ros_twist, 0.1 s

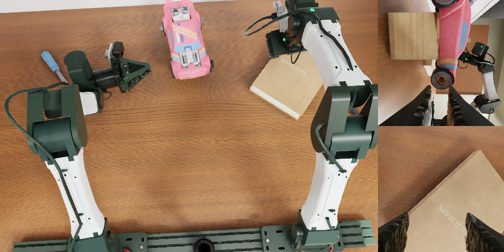R 516 -257 110, 37 -7 -93, 13 -98 12, 68. L 475 137 96, 24 -97 -2, -1 -2 100, 23. Camera 16 28 886, 33 -1 -94, -5 -100 -1

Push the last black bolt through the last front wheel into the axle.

right_twist: {linear: {x: -0.043, y: -0.100, z: -0.033}, angular: {x: -0.03, y: 0.19, z: -0.01}}
right_gripper: {position: 0.059}
left_twist: {linear: {x: 0.000, y: 0.000, z: 0.000}, angular: {x: 0.00, y: 0.00, z: 0.00}}
left_gripper: {position: 0.022}
